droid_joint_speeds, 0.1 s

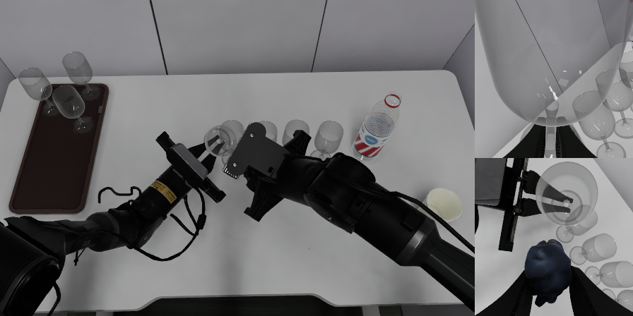R joints 47 85 -74 -9 48 -9, 286 -27 283, 50 38 -78, 80 -54 25, 27. L joints -31 105 -38 9 -58 23, 385 45 193, 78 -62 -9, -59 -68 -44, 7. Camera -4 1 866, 47 0 -88, 0 -100 0

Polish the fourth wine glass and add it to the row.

[0.01, -0.01, 0.03, -0.01, -0.05, 0.02, 1.00, 0.01, 0.00, 0.01, 0.01, -0.01, -0.01, 1.00]
